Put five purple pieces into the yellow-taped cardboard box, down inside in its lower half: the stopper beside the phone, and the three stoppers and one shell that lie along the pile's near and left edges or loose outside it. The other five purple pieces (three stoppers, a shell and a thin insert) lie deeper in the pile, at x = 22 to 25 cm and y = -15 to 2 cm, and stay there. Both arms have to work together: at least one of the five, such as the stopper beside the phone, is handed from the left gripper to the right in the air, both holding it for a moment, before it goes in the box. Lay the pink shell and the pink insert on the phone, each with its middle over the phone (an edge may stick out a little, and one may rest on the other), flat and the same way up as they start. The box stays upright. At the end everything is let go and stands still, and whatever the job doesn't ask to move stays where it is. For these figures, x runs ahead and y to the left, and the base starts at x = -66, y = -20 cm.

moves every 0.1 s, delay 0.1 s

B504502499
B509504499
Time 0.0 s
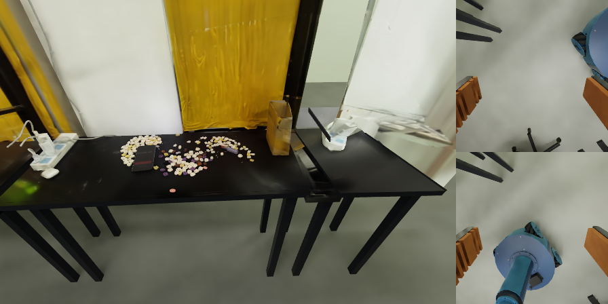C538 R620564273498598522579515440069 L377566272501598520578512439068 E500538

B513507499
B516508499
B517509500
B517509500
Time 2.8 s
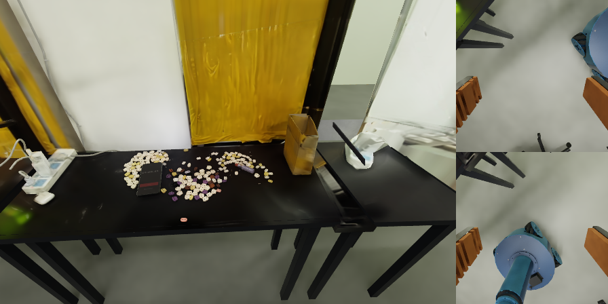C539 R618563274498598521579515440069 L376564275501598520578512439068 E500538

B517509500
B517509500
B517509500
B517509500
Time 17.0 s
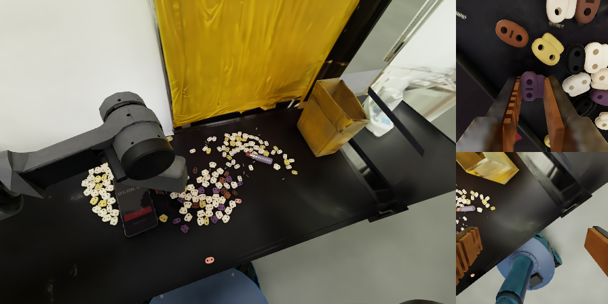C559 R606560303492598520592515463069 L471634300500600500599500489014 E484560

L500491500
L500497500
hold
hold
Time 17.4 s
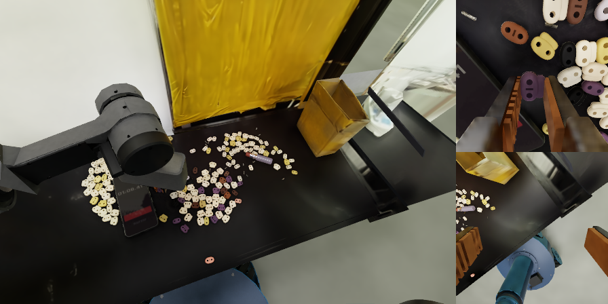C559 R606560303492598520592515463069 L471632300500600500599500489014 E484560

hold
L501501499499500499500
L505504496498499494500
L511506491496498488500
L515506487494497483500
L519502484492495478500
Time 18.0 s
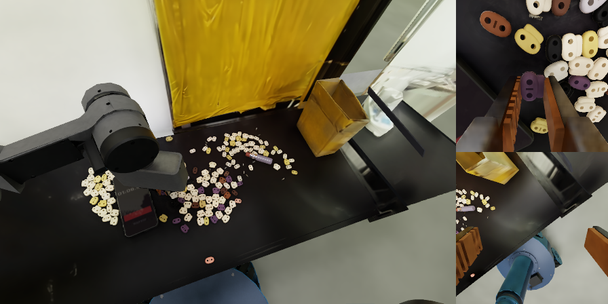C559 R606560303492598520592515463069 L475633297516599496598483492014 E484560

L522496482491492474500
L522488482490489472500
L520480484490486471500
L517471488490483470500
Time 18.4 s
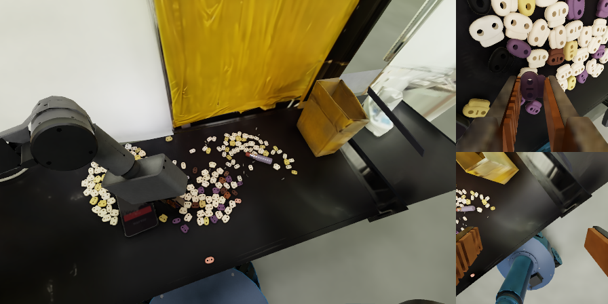C559 R606560303492598520592515463069 L484630290552585489586449508014 E484560

L511464493489481470500
L504460499489479472500
L498460504489478475500
L491462508489477478500
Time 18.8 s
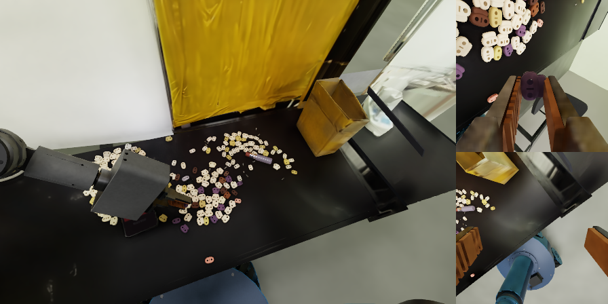C559 R606560304492598520592515463069 L489614287585553499549421538014 E484560

L486467510490479481500
L482472512491481484500
L483479511492484488500
L486486508494488491500
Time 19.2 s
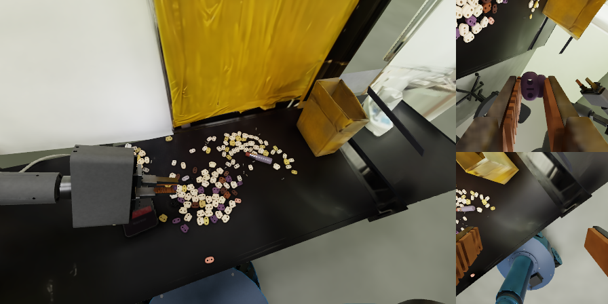C559 R606560304492598520592515463069 L483599291594527523509420559014 E484560

L491493505496493495500
L497498502498497498500
hold
hold
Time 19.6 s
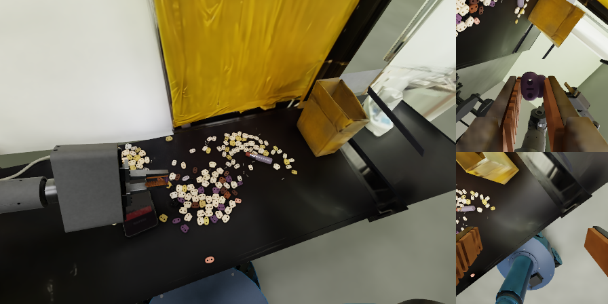C559 R606560304492598520592515463069 L481597293593523528501422562014 E484560

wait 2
R496501501499500501500
R486502504496501502500
R472504507492501505500
R458506509488502508500
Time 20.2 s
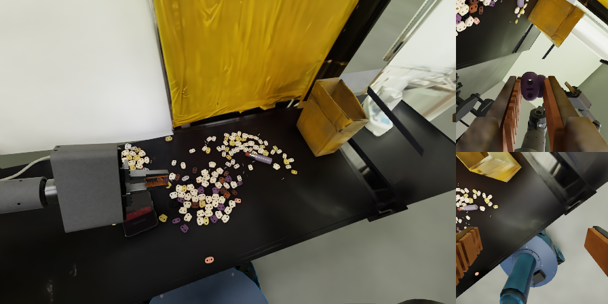C559 R602560305489598516591516461069 L481597293593523528501422562014 E484560

R444510509484504509500
R432515507480506510500
R421520505476508511500
R413524502473510511500
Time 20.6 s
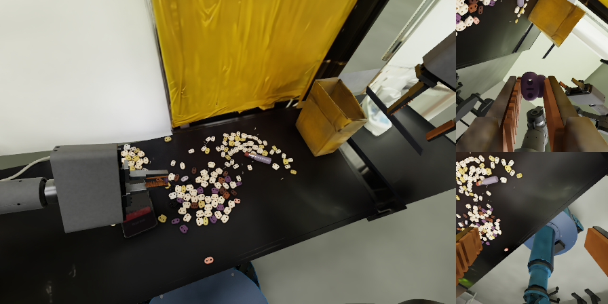C559 R576565308475596492584518449069 L481597293593523528501422562014 E484560

R406529497470512511500
R403532492467514509500
R404534487466516507500
R407535483466517505500
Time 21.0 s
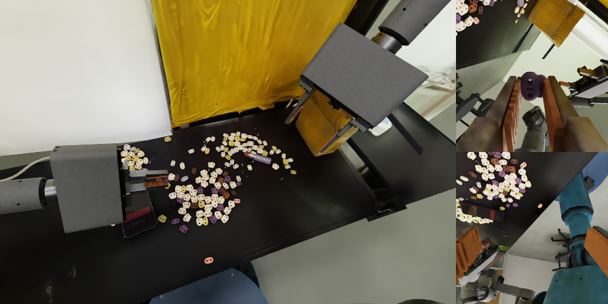C559 R535578306455579458569500427069 L480597293593523528501422562014 E484560

R413534481467517503500
R422531480469516502500
R434527481472514500500
R448524483476511499500
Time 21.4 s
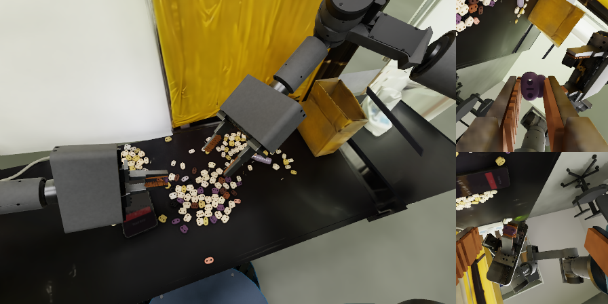C559 R499591298439552440549465420069 L480597293593523528501422562014 E484560

R462517486483508499500
R478510492490505499500
R492504497496502500500
R499501499
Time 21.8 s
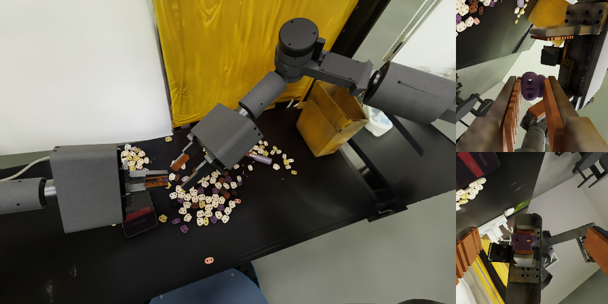C559 R485597293433539437540447425069 L480597293593523528501422562014 E484560

hold
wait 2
R495501499498501500500
R486504497494503499500
R484504496494503499500
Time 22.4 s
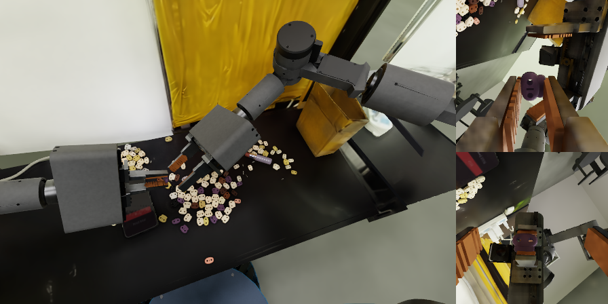C559 R483597292432537437538445426069 L481597293593523528501422562014 E484560

R492502497
hold
hold
hold
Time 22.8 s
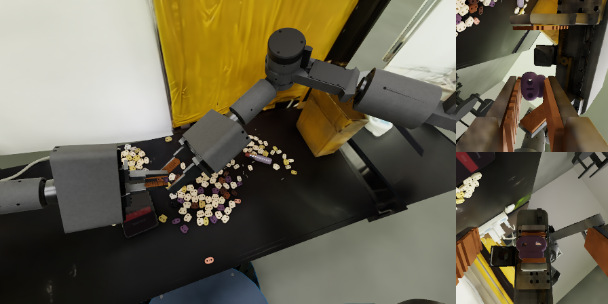C559 R480598292431536437537442427069 L480597293593523528501422562014 E484560

hold
R500500500500500500460
R500500500500500500460
R500501500500500500460
R500501500500500500468
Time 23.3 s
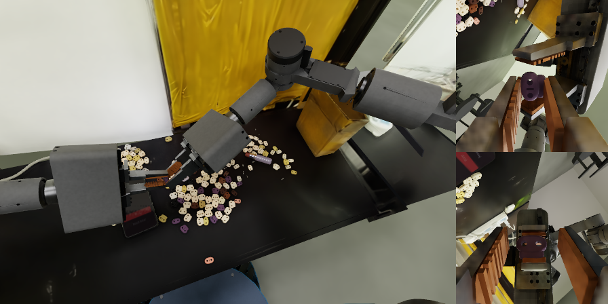C559 R480598292431536437537442427018 L480597293593523528500422563014 E484560

R500500500500500500483
R500500500500500500483
R500500500499500500483
hold
hold
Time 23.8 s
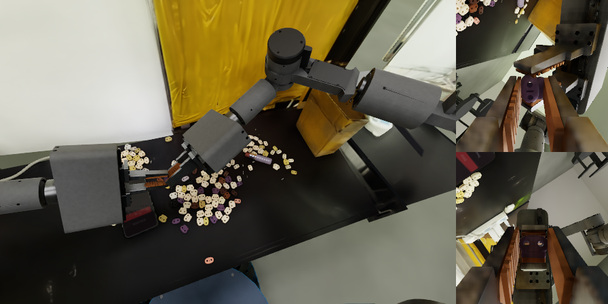C559 R480598292431535437537442428018 L480597293593523528500422563014 E484560

hold
hold
L500500500501500501514
L499500500500500501514
L500500500
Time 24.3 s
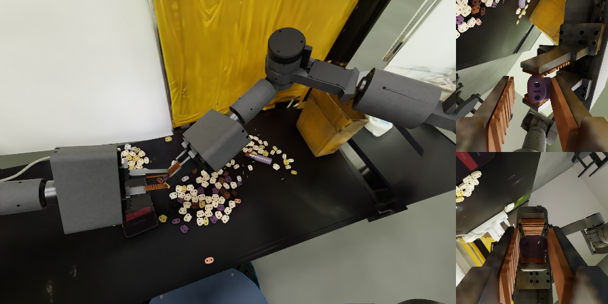C559 R480597292431535437537441428018 L480597292593524528501422563025 E484560

hold
hold
hold
hold
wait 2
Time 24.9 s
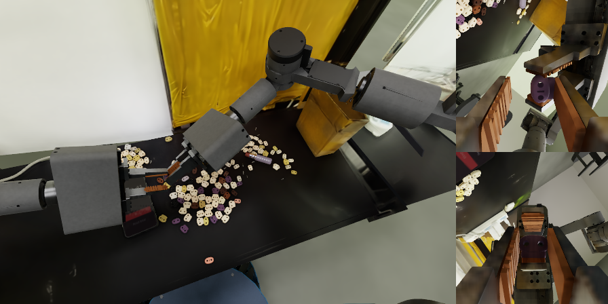C559 R480597292431534437536441428018 L480598292593524528501422563027 E484560

hold
L492500499
L472499496
L451495492499500501500
L440489488
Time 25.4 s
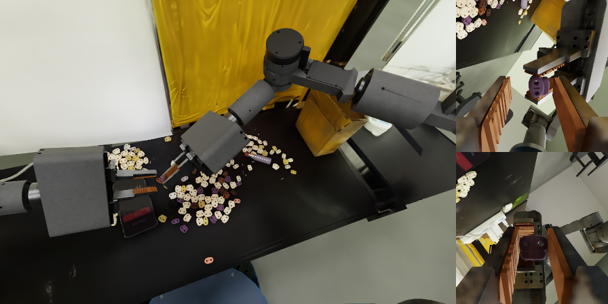C559 R480597290431534436537440429018 L473597291593524528501423563027 E484560

L441484483
L451483482500499498500
L469488489
L489496496
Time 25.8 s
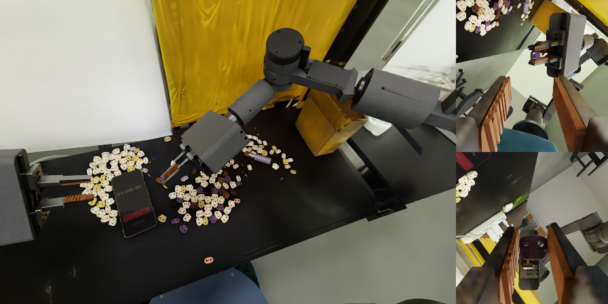C559 R479597290431534436537441429018 L450591284593524529500423564027 E484560

L498500499
hold
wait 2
R507502504503499499490
R525504516510496496490
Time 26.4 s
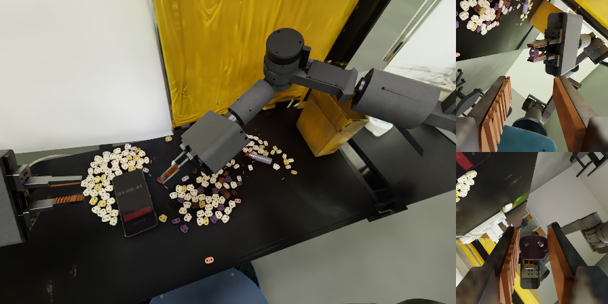C559 R480598291431535436537441428018 L449590283593524529500423564027 E484560

R549506532519493493490
R572505546526492489490
R593500557529492484490
R608491565529493480490
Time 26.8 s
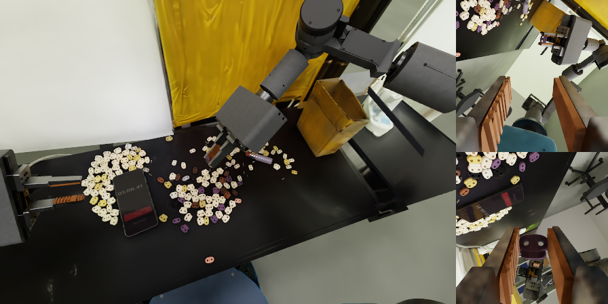C559 R505600307444562445539461417018 L449590283593524529500423564027 E484560

R619480565528496477490
R624470557525500476490
R618464543520503477490
R604463530515505480490
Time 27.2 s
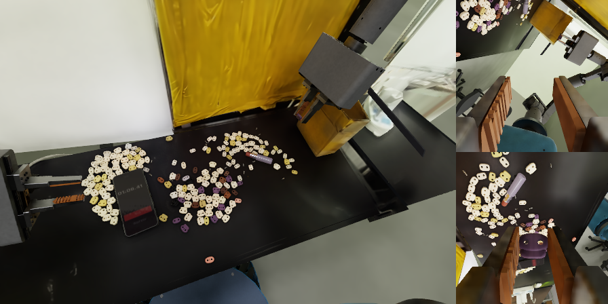C559 R555591333474593474535484408018 L449590283593524529500423564027 E484560

R579469516510506486490
R545481506506504492490
R517492502502501497490
R503499501
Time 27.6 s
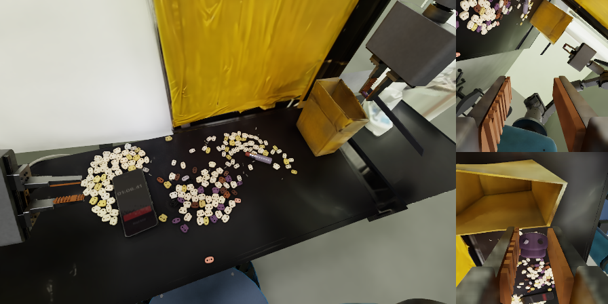C559 R584580340491599488527491404018 L449590283593524528500423564027 E484560

hold
hold
hold
R498516510502500498490
R493551530507498494490
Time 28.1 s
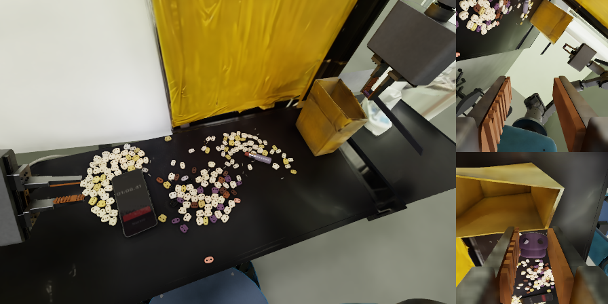C559 R584581341491599489527492404018 L449590283593524529500423564027 E484560

R490576540509494492490
R492564529507493494490
R496528510502497497490
R499506501
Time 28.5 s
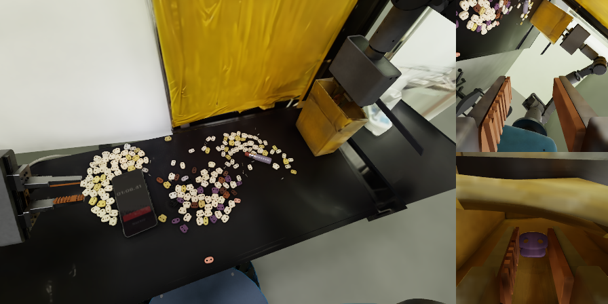C559 R581605354500600499533499406018 L449590283593524529500423564027 E484560

hold
hold
hold
R500500500500500500514
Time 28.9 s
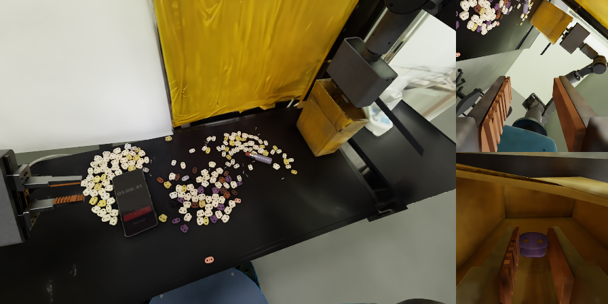C559 R580606354500600499533499406018 L449590283593524529500423564027 E484560

R500500500500500500508
hold
hold
hold
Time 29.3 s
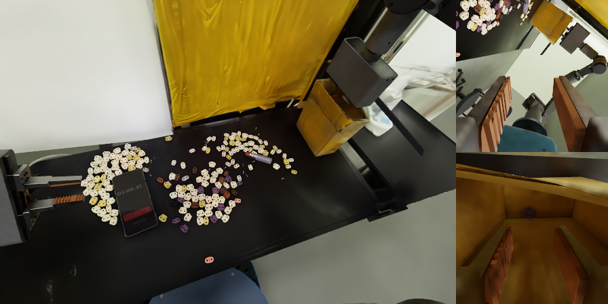C559 R580606354500600499533499406027 L449590283593524529500423564027 E484560

hold
hold
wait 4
R498486505502497499500
R493454512504491495500
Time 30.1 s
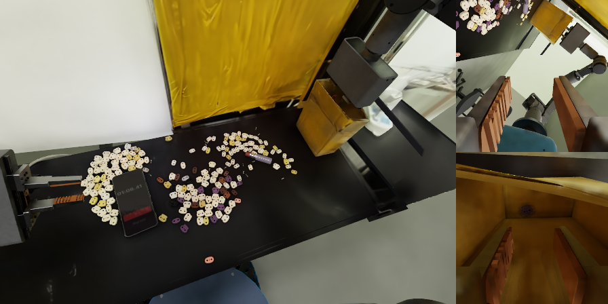C559 R580605354501600500534499406026 L449590283593524529500423564027 E484560

R489431512505488491500
R488442506504490493500
R493475502501496497500
R498495500
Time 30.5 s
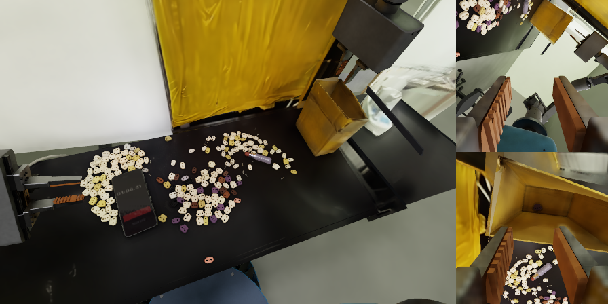C559 R576582358510599506547501412026 L449590283593524529500423564027 E484560

hold
hold
hold
R493504499500496499500
R475514496500487497500
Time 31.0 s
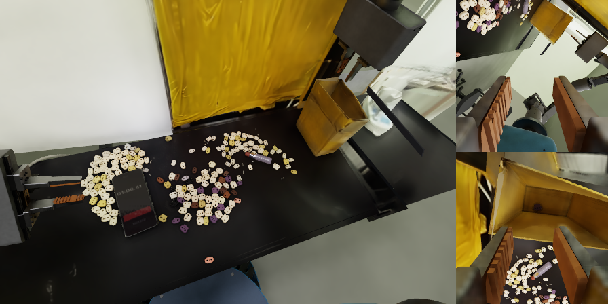C559 R576582358510599506548500412026 L449590283593524529500423564027 E484560

R451528490499476495500
R429541480497466493500
R412552465496457493500
R402559446494451495500
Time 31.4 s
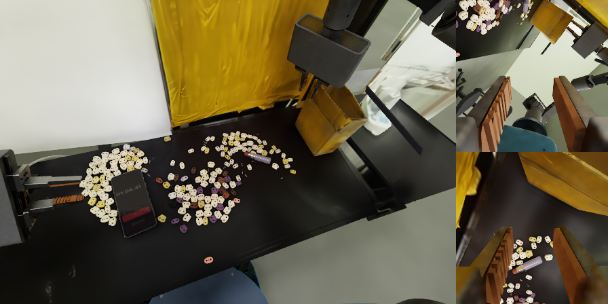C559 R553596351515598508579493439026 L449590283593524529500423564027 E484560

R400561426493448497500
R403557408492447500500
R412549395491449502500
R426537392491453504500
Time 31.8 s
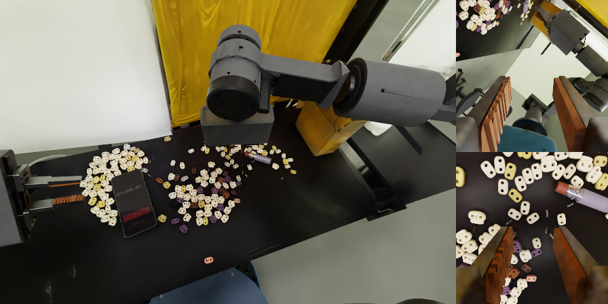C559 R511621317511599509598488515026 L449590283593524529500423564027 E484560

R443525398491461506500
R462515418493471505500
R479507451496483503500
R492502482499494501500
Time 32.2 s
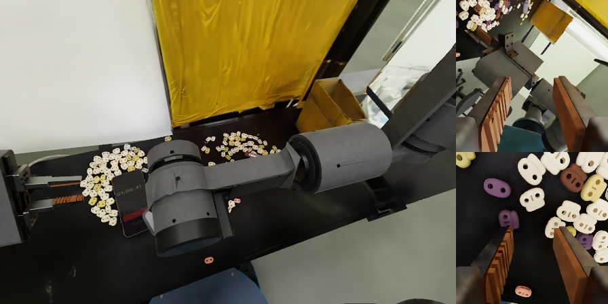C559 R490631278501600500577499564026 L449590283593524529500423564027 E484560

R499500497
hold
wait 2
R499504502500502500500
R498508503500504500500
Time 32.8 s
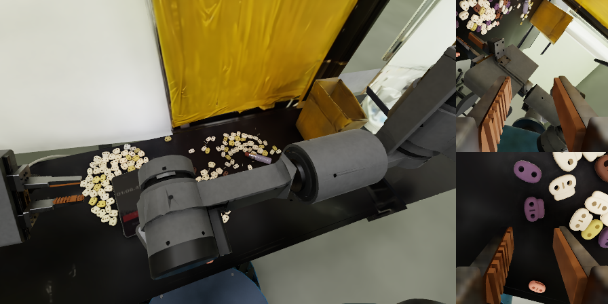C559 R489632276500600500576500565026 L449590283593524529500423564027 E484560

R498510503500505500500
R498510503499505500500
R499505502
R500505500
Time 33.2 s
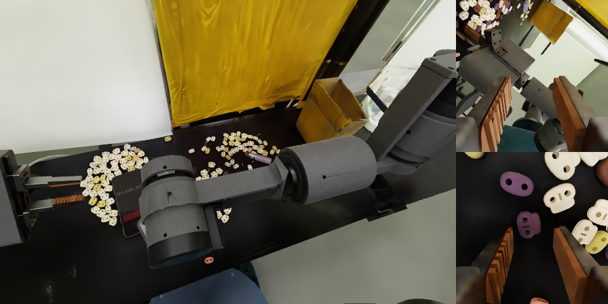C559 R489635277501600500580500561026 L449590283593524529500423564027 E484560

R500508500
R500506500
R500503500
R500503500
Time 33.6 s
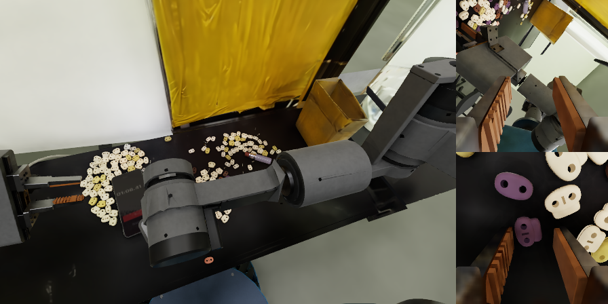C559 R489637277501600499580500560026 L449590283593524529500423564027 E484560

R499502501
R498500502
R498500501500500500486
R499500500500500501486
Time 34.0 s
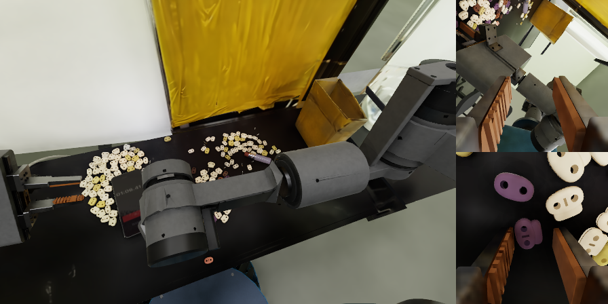C559 R488638278501600499579500561017 L449590283593524529500423564027 E484560

R500500500500500501495
hold
hold
hold
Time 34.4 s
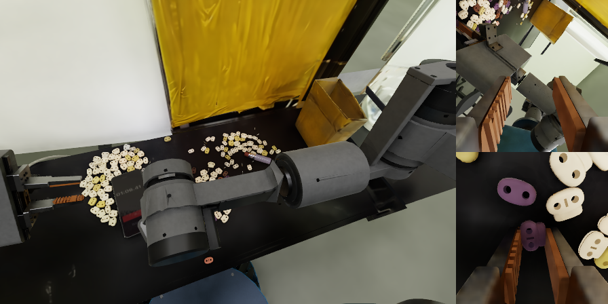C559 R488638278500600499580500561015 L449590283593524529500423564027 E484560

R500494500500500500507
R500488500
R500491501
R500491501
R500488500
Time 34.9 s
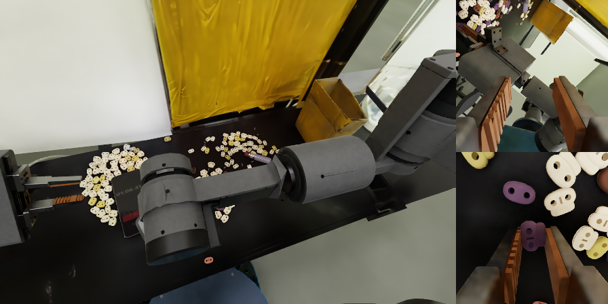C559 R487634278500600500580500561015 L449590283593524529500423564027 E484560

R500492500
R500497500
hold
hold
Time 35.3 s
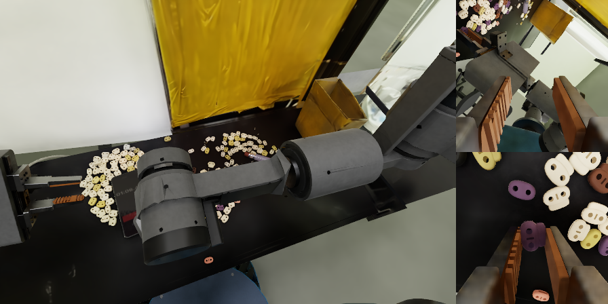C559 R487632278500600500580500561015 L449590283593524529500423564027 E484560

hold
R504499510501504499500
R516495536503513497500
R534489568506524495500
R552479592508534494500
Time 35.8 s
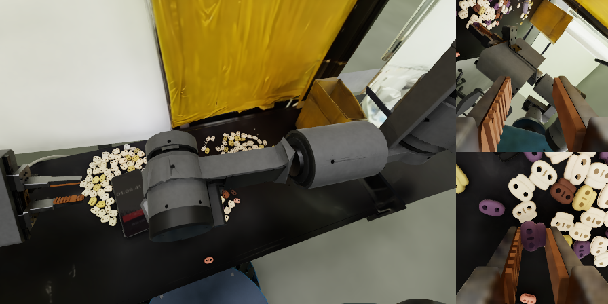C559 R492630288503600502587496549015 L449590283593524529500423564027 E484560

R569466603508542495500
R585454603508548497500
R597444594508551499500
R602438578508551501500
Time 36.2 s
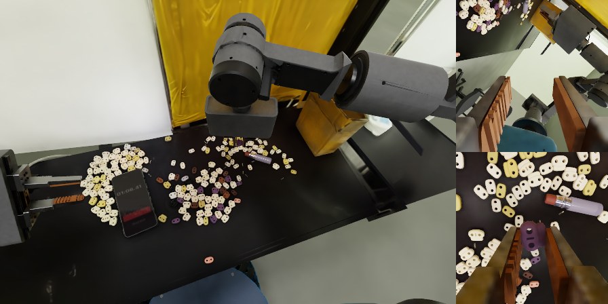C559 R524614332514599509598487483015 L449590283593524529500423564027 E484560

R601439559506549504500
R593445540504544506500
R578454523503536507500
R558467511502527506500
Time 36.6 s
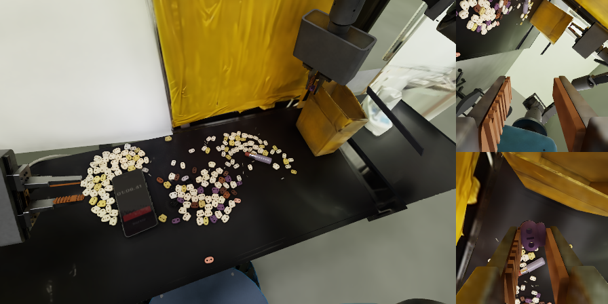C559 R568587357513599506558497419015 L449590283593524529500423564027 E484560

R535481505501516504500
R512494501500505501500
R502499500
hold
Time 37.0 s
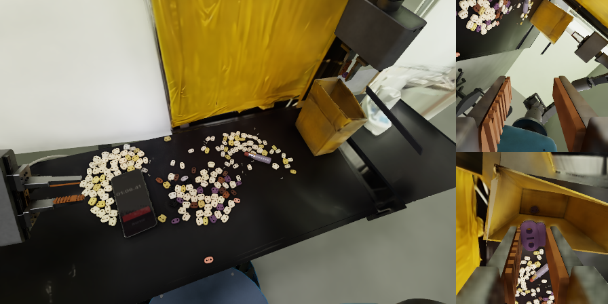C559 R577583358511599505546499411015 L449590283593524529500423564027 E484560

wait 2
R502515500500503502500
R506548497498509506500
R510569489496513509500
R510555486496511508500
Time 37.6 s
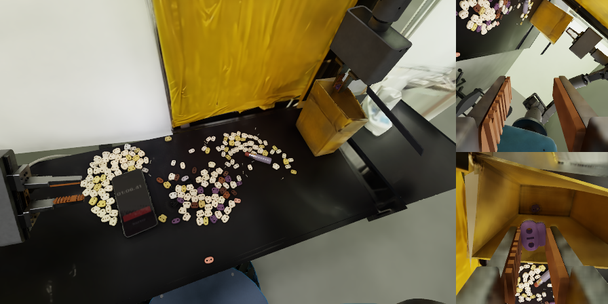C559 R578595357506600503538500408015 L449590283593524529500423564027 E484560

R506523493498504503500
R502505499
hold
hold
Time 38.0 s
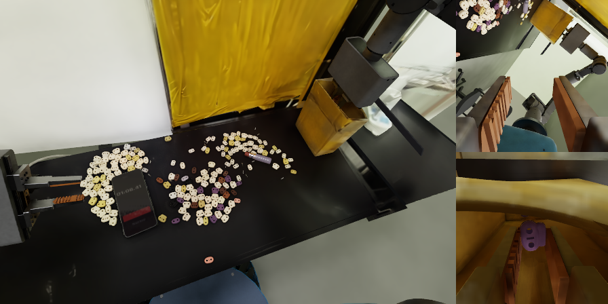C559 R581606354501600499531499405015 L449590283593524529500423564027 E484560

hold
R500500500500500500514
R500500500500500500510
hold
hold
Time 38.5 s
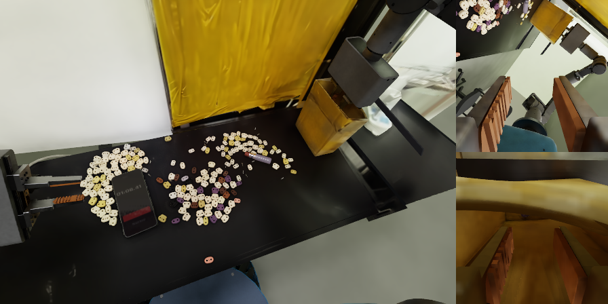C559 R581606354501600499531499405026 L449590283593524529500423564027 E484560

hold
hold
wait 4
R497477506502506498500
R492432512506517493500
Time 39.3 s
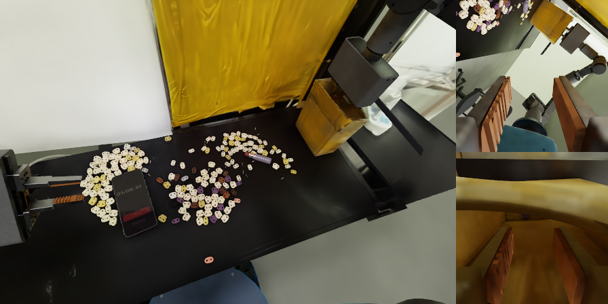C559 R580602355502600500528500404026 L449590283593524528500423564027 E484560

R491422509507518492500
R493461503504507496500
R497492500
R500500500
